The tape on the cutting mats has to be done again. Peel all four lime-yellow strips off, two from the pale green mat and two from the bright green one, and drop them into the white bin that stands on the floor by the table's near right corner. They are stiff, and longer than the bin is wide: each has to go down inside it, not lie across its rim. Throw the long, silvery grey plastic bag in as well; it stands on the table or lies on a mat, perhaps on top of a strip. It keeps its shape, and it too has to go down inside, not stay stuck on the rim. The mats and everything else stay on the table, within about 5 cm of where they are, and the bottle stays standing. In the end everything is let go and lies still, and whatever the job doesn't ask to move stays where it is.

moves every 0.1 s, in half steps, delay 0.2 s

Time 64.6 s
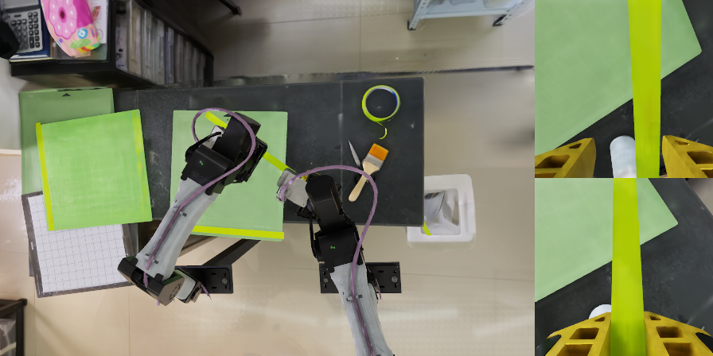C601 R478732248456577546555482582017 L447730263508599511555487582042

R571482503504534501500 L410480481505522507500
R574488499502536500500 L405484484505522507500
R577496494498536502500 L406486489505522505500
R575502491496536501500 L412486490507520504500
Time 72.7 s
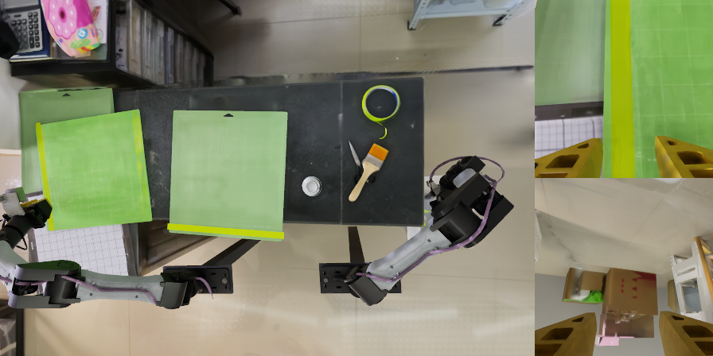C601 R583816213521573435594504535041 L275756231493582557599499515033

R505474505510506500500
R497448504515512507500
R488404498524520513500
R482366498529526518500
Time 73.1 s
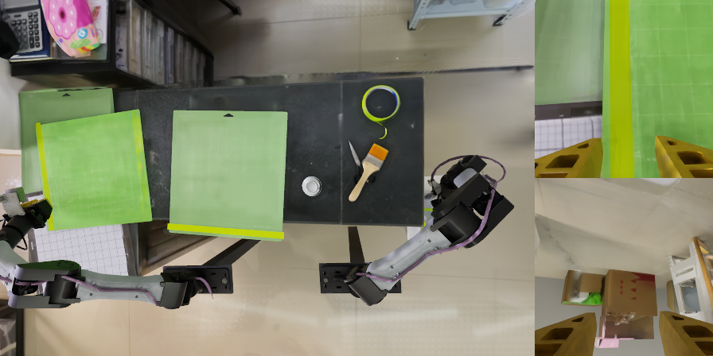C601 R584815214521574436594503534041 L275756231493582557599498515033

R471346494533528519500
R456346487532528523500
R433354478530524525500
R420362473527520526500
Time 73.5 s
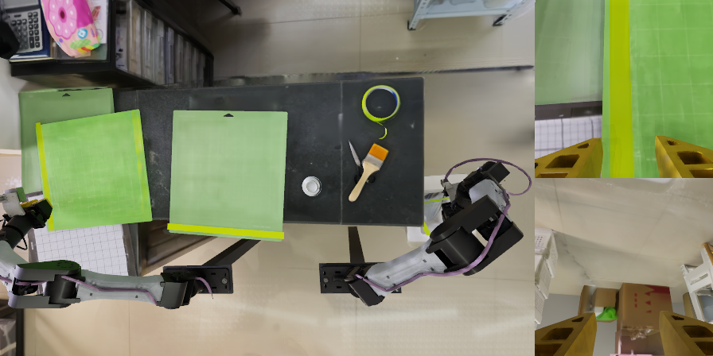C601 R584795214512583446597502523041 L275756231493582557599498515033

R405366476528516524500
R398370481528512520500
R384378490529508516496
R374388496529502516500
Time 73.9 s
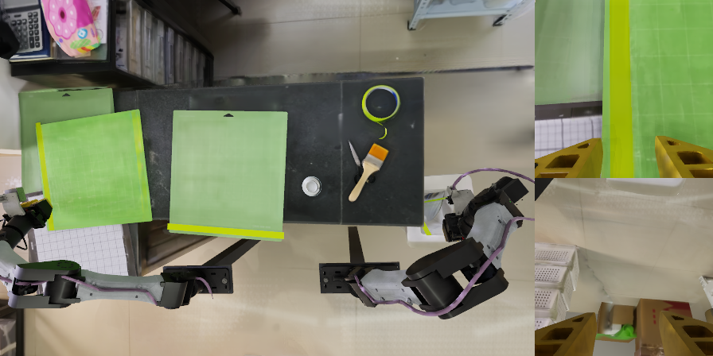C601 R576772210502591458599505514041 L275756231493582557599498515033

R376414505525498516500
R383438514521494515500
R390456516518494514500
R412472510514498511500
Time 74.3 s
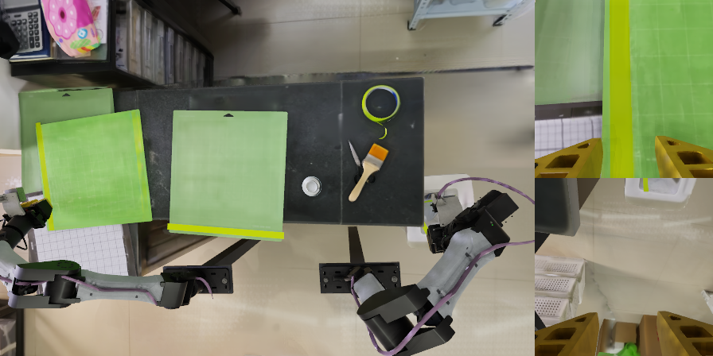C601 R562754210502596471598504517038 L275756231493582557599498515033

R414476511514496509500
R409480514516492510500
R400480520518486510500
R417482515516492510500
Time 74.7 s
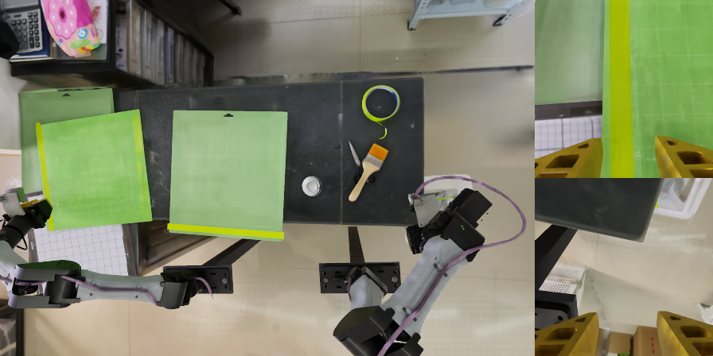C601 R549749212501597477597504525038 L275756231493582557599498515033

R416488513516490512500
R410492512514488511500
R397494513516482512500
R420494510514490511500
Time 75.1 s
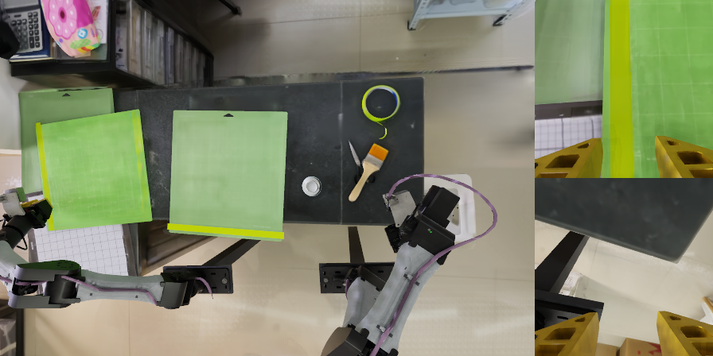C601 R538746215503599485593503536038 L275756231493582557599498515033

R422496504514490513495
R416500501513486515495
R408502501513480515500
R404502498514478519500
